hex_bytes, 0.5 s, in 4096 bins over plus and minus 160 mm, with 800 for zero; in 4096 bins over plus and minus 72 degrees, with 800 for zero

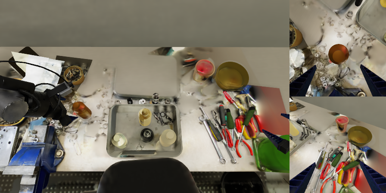R 477 630 138, -47 58 67, 82 1 57, 103. L -321 714 221, 30 92 24, 62 0 -79, 103. Camera 866, 0 93 36, 100 0 0

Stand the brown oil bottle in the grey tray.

80080080080080080000080080DBA27FE7F97EF012
